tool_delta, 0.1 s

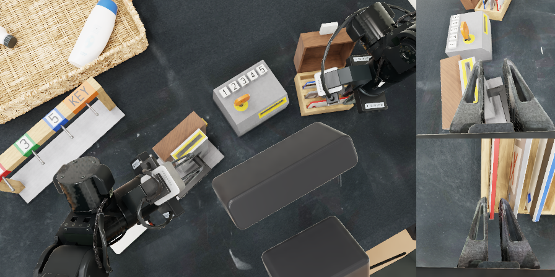R 278 760 246, -16 99 -5, -14 2 99, 16. L -26 636 92, 73 39 56, 54 16 -83, 23. Camera 817, 0 98 21, 100 0 0

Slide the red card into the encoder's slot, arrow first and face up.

R501499502500500500484 L500500500500500500501
